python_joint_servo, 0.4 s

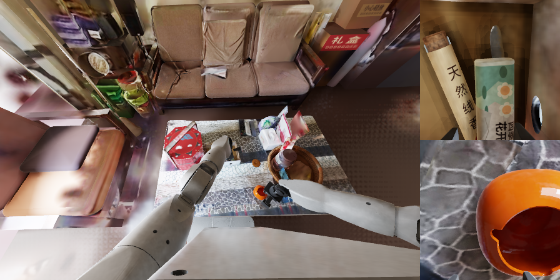R joints -23 -61 80 100 42 -8 49, 292 -296 100, 1 -1 -100, 72 70 0, 36. L joints 35 -10 -35 -20 -47 20 56, 562 -74 46, -13 -18 -97, -98 -10 15, 32. Torso joints -350. Base. Camera 158 59 997, 52 1 -86, -1 -100 -2
right.servo_j([-0.395, -1.067, 1.404, 1.747, 0.736, -0.147, 0.863])
right.gripper.move(0.036)
left.servo_j([0.617, -0.172, -0.611, -0.351, -0.821, 0.357, 0.977])
left.gripper.move(0.032)
torso.move(-0.350)
base.move(0.000, 0.000, 0.000)

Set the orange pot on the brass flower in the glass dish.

right.servo_j([-0.394, -1.063, 1.405, 1.734, 0.737, -0.144, 0.852])
right.gripper.move(0.038)
left.servo_j([0.608, -0.165, -0.611, -0.391, -0.821, 0.370, 1.000])
base.move(0.000, 0.000, 0.001)
